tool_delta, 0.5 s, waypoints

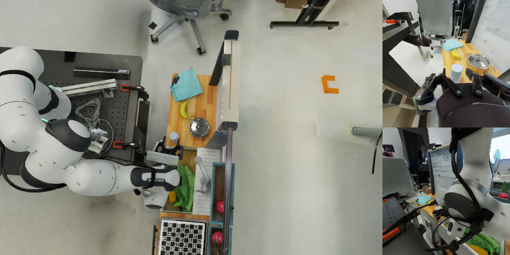R -92 1249 225, 16 44 88, 98 1 -18, 66. Camera 1318, 0 98 22, 100 0 0

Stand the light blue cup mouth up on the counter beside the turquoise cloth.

R477507533498498500501
